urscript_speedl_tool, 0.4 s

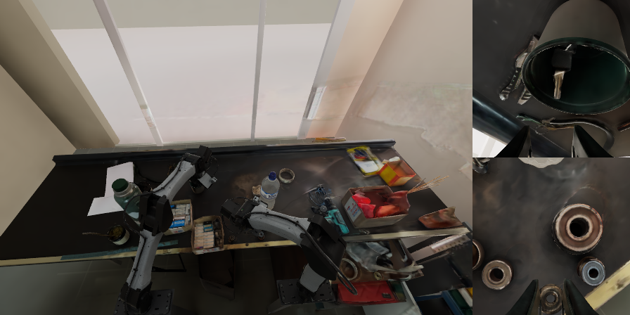R 74 805 346, 25 89 38, 84 0 -54, 17. L -223 796 599, -28 87 41, -53 22 -82, 29. Camera 907, 0 74 68, 100 0 0

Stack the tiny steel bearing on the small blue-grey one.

speedl(in_tool([-0.046, 0.067, 0.017, -0.15, 0.01, 0.14]), a=5) # right
rq_move(249) # right
speedl(in_tool([0.000, 0.000, 0.000, 0.00, 0.00, 0.00]), a=5) # left
rq_move(178) # left
